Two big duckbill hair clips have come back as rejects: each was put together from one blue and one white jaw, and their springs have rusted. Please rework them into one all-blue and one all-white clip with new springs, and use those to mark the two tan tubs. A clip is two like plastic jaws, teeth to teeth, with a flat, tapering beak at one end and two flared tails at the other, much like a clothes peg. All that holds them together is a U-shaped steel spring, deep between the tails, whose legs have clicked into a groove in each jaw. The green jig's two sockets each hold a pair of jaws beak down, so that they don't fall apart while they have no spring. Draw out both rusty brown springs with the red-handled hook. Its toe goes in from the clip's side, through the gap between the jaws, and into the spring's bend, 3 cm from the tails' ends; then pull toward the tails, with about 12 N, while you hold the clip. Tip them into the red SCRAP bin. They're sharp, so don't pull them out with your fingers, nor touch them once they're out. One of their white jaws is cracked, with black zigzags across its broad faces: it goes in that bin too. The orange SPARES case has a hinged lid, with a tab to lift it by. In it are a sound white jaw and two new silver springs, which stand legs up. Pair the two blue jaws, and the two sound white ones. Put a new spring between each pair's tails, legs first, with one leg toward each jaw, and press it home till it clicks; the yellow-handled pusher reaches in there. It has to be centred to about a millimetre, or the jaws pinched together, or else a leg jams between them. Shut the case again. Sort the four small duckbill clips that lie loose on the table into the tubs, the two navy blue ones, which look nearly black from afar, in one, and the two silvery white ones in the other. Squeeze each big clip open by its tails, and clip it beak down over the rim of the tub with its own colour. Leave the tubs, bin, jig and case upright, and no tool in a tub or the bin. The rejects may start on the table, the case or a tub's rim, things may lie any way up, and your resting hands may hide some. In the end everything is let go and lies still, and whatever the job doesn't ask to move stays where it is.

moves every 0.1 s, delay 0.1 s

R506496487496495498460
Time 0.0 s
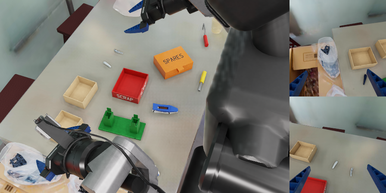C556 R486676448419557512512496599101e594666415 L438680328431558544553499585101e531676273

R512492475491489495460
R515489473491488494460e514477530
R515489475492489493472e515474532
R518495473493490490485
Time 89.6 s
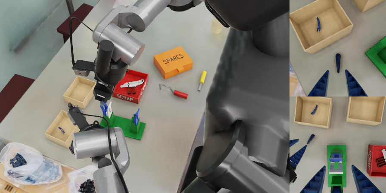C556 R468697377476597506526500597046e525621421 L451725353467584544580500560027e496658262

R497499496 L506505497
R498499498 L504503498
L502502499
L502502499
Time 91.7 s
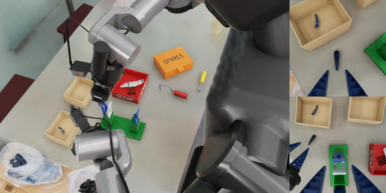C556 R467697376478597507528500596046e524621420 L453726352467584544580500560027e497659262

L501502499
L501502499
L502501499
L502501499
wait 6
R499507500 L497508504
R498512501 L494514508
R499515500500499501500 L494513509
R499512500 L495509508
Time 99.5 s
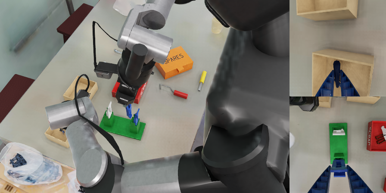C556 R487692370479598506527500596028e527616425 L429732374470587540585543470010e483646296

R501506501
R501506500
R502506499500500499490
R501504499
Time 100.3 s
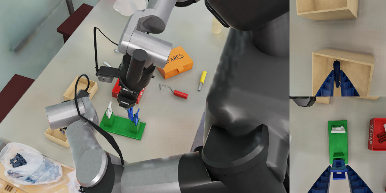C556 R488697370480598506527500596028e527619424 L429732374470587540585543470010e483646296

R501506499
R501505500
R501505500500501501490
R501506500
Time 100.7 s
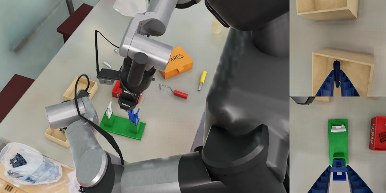C556 R488699370480598506528500596028e527620424 L429732374470587540585543470010e483646296

R502504499
R502504499
R501505499
R502506499
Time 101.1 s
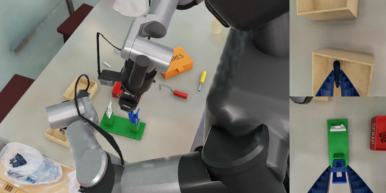C556 R489701370479598506528500596028e527621424 L429732374470587540585543470010e483646296

R501506499
R501506500
R501506500
R501506499500500501490
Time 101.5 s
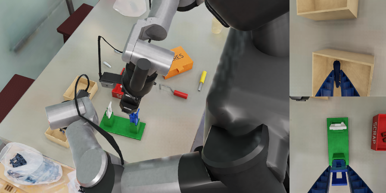C556 R489703370479598506528500596028e528623424 L429732374470587540585543470010e483646296

R501506499
R501504499
hold
hold
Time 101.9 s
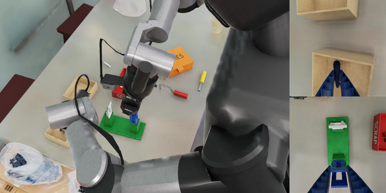C556 R489705370478597506528500596028e528624424 L429732374470587540585543470010e483646296

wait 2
R500500499500500500515 L500500500500500500514
R500500499500500500515 L500500500500500500512
R500499499500500500513 L500500500500500500509
hold
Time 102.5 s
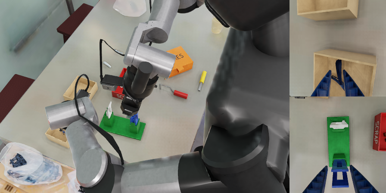C556 R489705369478597506528500596041e528624424 L429732374470586540585544470020e483646296

hold
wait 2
R503486502 L500476500
R507473502500500501500 L500452500
R505477512501499505460 L496462503
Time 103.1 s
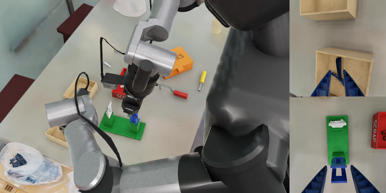C556 R491700370478597506528500596042e529622426 L429723373470587539585543470020e482645294

R504488522502499507460 L498487503
R507494531503500508473
R509496534502500508493
R510497535502499508500
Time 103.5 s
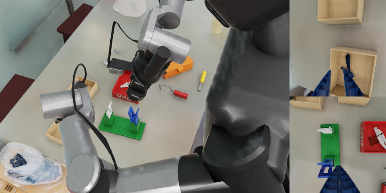C556 R492696379468594508527501596000e535618433 L429720374469586540585544470020e480642291

R509497536503500508500
R512499535503500508500
R514501534502500509500
R519505532502500508500
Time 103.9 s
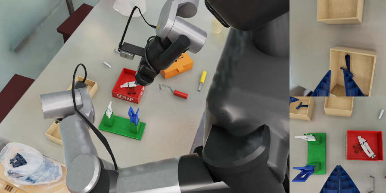C556 R495694393455589512526501596000e548615443 L429720374470587540585543470020e480642291

R523508531502500507500
R525512528502500507500
R527514527502500507500
R531517523502500506500
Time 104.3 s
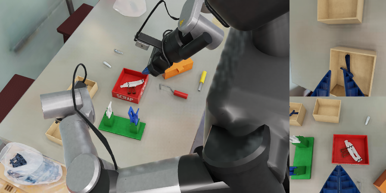C556 R503697406441580514525502597000e568615450 L429720374470587540585544470020e480642291

R532519522502501505500
R533520519502501504500
R533521518502500504500
R533523518502500504500
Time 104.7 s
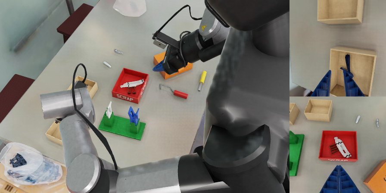C556 R513703414433573516524502597000e582615451 L429720374470587540585544470020e480642291

R534523517502500504500
R534523515502500503500
R534524515502501503500
R533523515502500504500e524510494
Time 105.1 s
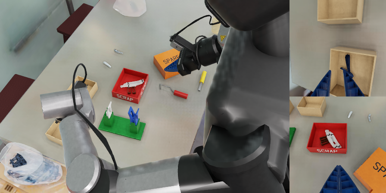C556 R523710419428567517524501597000e591617451 L429720374470587540585544470020e480642291

R533523514502500504500e523511493
R523516509
R519513507501500501500
R517511507501500503500
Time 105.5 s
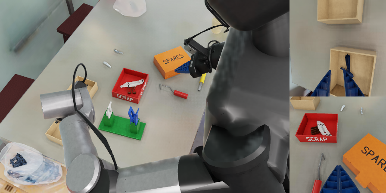C556 R532717424424562518524501597000e597620449 L429720374470587540585544470020e480642291

R520514509502500502500
R512509504
R510507504501500501500e510504496
R509506504e510504496
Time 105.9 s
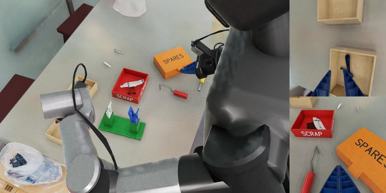C556 R537720427421559519524500597000e600623447 L429720374470587540585544470020e480642291

R511508504500500501500
R508506503
R507505503
R507504502501500501500
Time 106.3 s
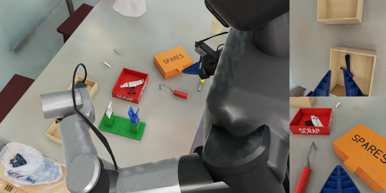C556 R540723428421558519524501597000e602625446 L429720374470587540585544470020e480642291

R506503502
R507504501
R506504502500500501500
R504503501
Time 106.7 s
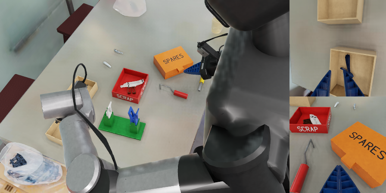C556 R542724429420556520524501597000e602626446 L429720374470587540585544470020e480642291

R502501500
hold
hold
R500510502
R499520504
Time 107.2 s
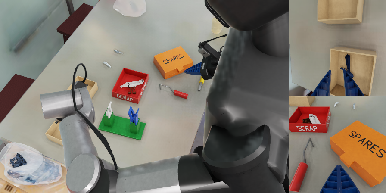C556 R543726429420556520525501597000e602628445 L429720374470587540585544470020e480642291

R497520505501499500500
R495515506
R493509511
R491505515
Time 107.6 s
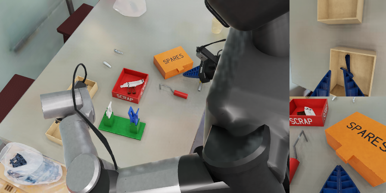C556 R542733432420556520524501597000e601630445 L429720374470587540585544470020e480642291

R492487513
R495471510
R495466510
R493467513
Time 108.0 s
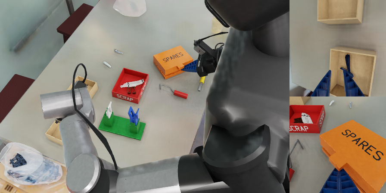C556 R540726436420556519524500597000e601625446 L429720374470587540585544470020e480642291

R491469517
R489470520
R488473522
R487476524
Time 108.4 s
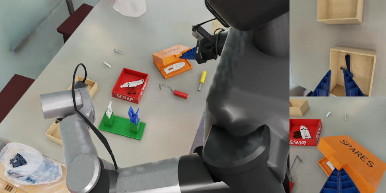C556 R536713443420557519524501597000e601611449 L429720374470587540585544470020e480642291

R486481526
R485483527
R484487529
R484490531
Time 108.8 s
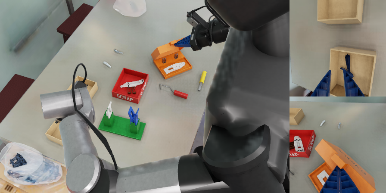C556 R532707452420556519524501597000e600604449 L429720374470587540585544470020e480642291

R486496528
R488499524
R490500519
R494500511
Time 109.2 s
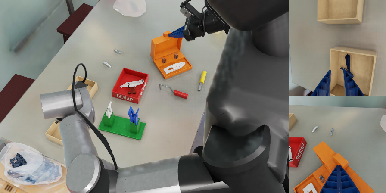C556 R526706463420556520524500597000e599602450 L429720374470587540585544470020e480642291

R495501508
R495502509
R495502509
R496502507
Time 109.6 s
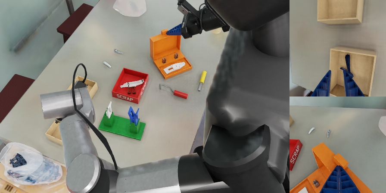C556 R525707467420556520524500597000e599603450 L429720374470587540585544470020e480642291

R496501506
R496501506
R496501506
R497501506
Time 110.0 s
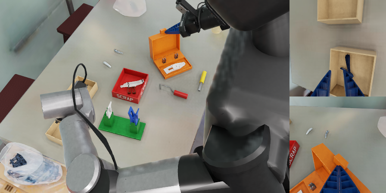C556 R523707469420556520524500597000e598604450 L429720374470587540585544470020e480642291

R497501504
R498500502
hold
hold
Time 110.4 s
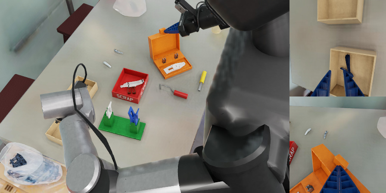C556 R523708470420556520524500597000e598603450 L429720374470587540585544470020e480642291

hold
R505492490501500499500
R511485478502500497500
R511489478507502492540
R508495483511503487540
R502496482511503487533
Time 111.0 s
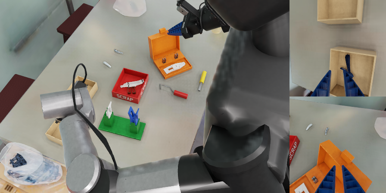C556 R527704463428563528525486596031e599599449 L429720374470587540585544470020e480642291

R499495483512503488514
R499498482511502487500
R497500480510501486500
R495503481507499484500
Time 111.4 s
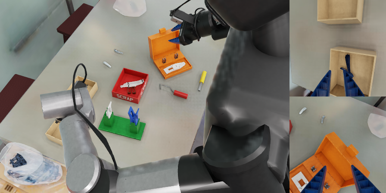C556 R528704458443570544523462590044e596600450 L429720374470587540585544470020e480642291

R493507480505498483500
R491507483503497484500
R490510481500496483500
R490510485499495483500
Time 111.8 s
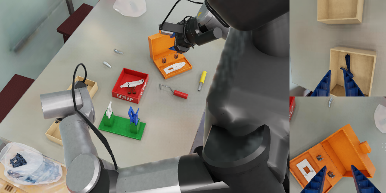C556 R528708451463581545507454589044e588607452 L429720374470587540585544470020e480642291

R489511486498495483500
R489512488498495483500
R488513487497495483500
R489513488495495483500
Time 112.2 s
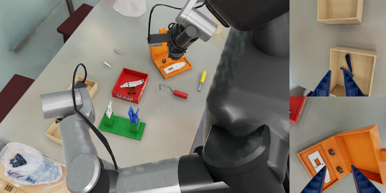C556 R526713446481589540490457590044e578613452 L429720374470587540585544470020e480642291

R489513488494495483500
R490511490495495484500
R492510491495495484500
R494506496497498490500
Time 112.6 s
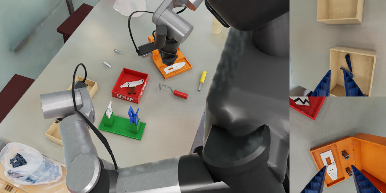C556 R523719441502595532473470592044e565618449 L429720374470587540585544470020e480642291

R495505497497498490500
R498506495495496485500
R496504496497498491500
R496503497498498492500
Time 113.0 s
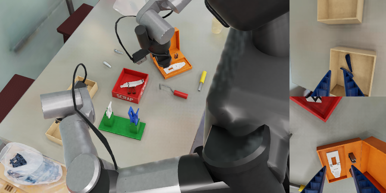C556 R521721439518595527465481592044e555621445 L429720374470587540585544470020e480642291

R499504496497497489500
R497505496497497489500
R499503498498498493500
R499503498498499493500
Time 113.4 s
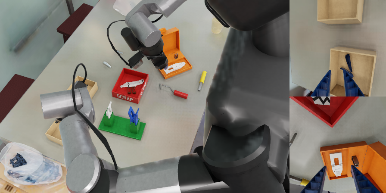C556 R521723437530592524459490591044e548625441 L429720374470587540585544470020e480642291

R500503497497498489500
R499504496496497488500
R499503498498498493500
hold
